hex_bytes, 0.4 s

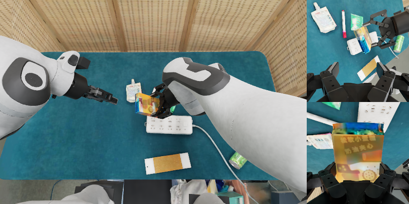R -6 695 262, -67 75 -4, 6 0 -100, 77. L -164 556 231, 56 83 -1, 78 -53 -33, 72. Camera 854, 0 93 37, 100 0 0

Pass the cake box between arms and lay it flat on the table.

7D18228218077E880F914863883B246D882459F272
